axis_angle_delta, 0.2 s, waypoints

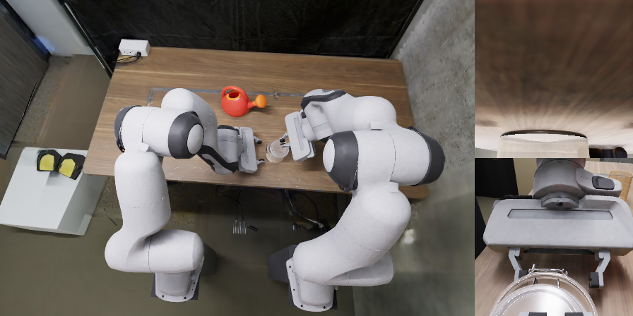R 458 -130 105, -13 76 -64, 98 18 0, 10. L 447 -44 31, 13 -88 -45, 99 15 1, 78. Camera -35 25 1100, 38 2 -92, 6 -100 0

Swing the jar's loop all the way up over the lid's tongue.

right position: -1.0 0.1 -0.3; rotation: -0.56 0.41 -0.72 1.6; gripper: 1.2
left position: -0.7 -0.1 0.9; rotation: -0.74 -0.30 0.60 1.8
